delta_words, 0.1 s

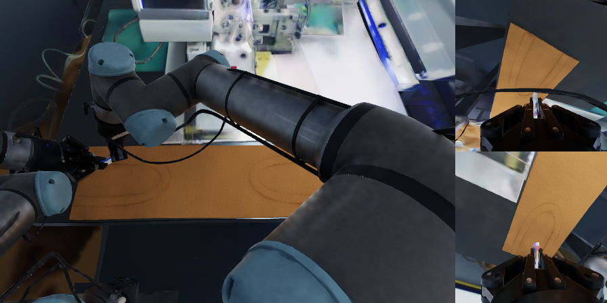R -294 622 308, -31 94 -15, 43 0 -90, 13. L -331 628 288, 52 82 25, -43 0 90, 13. Camera 753, 1 89 46, 100 -1 0

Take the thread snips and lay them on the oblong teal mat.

R up 2 open 21 L right 0 close 9
